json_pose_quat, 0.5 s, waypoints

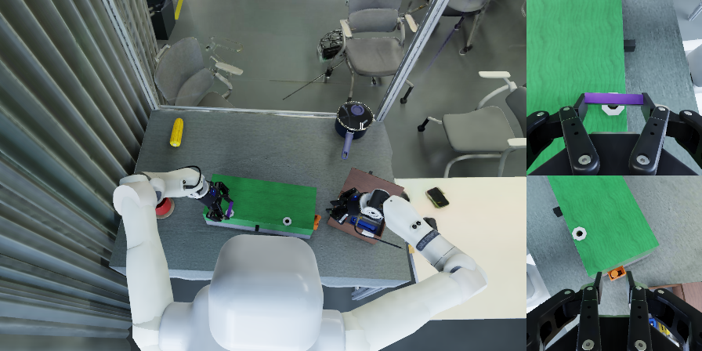R 406 -244 254, 27 46 -85, 87 -50 0, 32. L 416 125 160, -7 -48 -87, -99 13 0, 66. Camera -22 -19 1273, 47 2 -88, 5 -100 1
{"right": {"position": [0.406, -0.244, 0.254], "rotation": [0.138, -0.832, -0.480, -0.240], "gripper": 0.032}, "left": {"position": [0.416, 0.125, 0.160], "rotation": [0.191, 0.639, -0.727, 0.164], "gripper": 0.066}}

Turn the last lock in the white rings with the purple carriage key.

{"right": {"rotation": [0.138, -0.833, -0.480, -0.240]}, "left": {"position": [0.417, 0.124, 0.160], "rotation": [0.201, 0.563, -0.788, 0.145], "gripper": 0.025}}
